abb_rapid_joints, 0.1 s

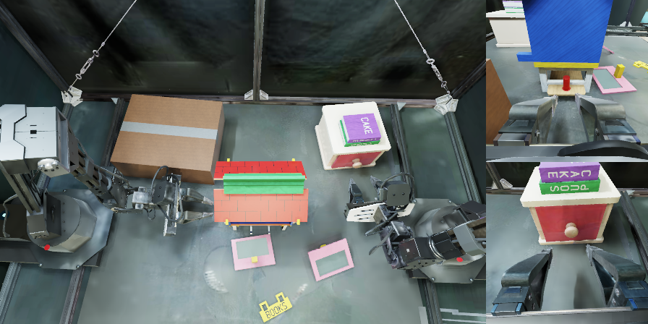R joints 23 8 68 109 -74 -11, 134 -282 71, 93 13 -35, 13 -99 -2, 45. L joints 19 22 70 17 -75 0, 56 115 43, 2 -95 -30, -100 -3 2, 21. Camera -154 8 792, 42 3 -91, 3 -100 -1
T_ROB_R: MoveAbsJ [22.6,8.4,67.9,109.4,-74.2,-11.3], vmax, fine, tool0;
T_ROB_R: g_MoveTo 45.3;
T_ROB_L: MoveAbsJ [18.7,22.3,70.5,16.5,-75.3,0.3], vmax, fine, tool0;
T_ROB_L: g_MoveTo 21.5;

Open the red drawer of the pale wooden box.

T_ROB_R: MoveAbsJ [22.5,8.9,68.6,109.3,-74.1,-11.6], vmax, fine, tool0;
T_ROB_L: MoveAbsJ [19.0,22.1,70.5,16.5,-75.4,0.3], vmax, fine, tool0;
T_ROB_L: g_MoveTo 22.6;
